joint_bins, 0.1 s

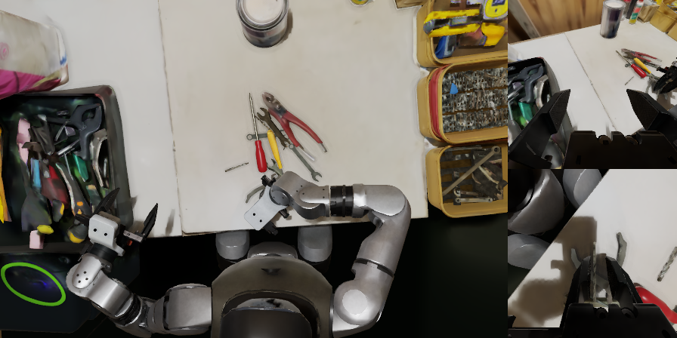R joints -66 -34 83 -22 9 36 55, 131 16 17, -31 31 -90, 71 71 0, 20. L joints 22 39 73 -48 -19 72 -80, 163 278 181, 75 -31 -59, -37 -93 3, 82. Camera 292 -7 874, -9 6 -99, 0 -100 -6

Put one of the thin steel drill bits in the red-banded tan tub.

129 130 129 130 127 128 127 61 128 128 128 128 128 128 128 255
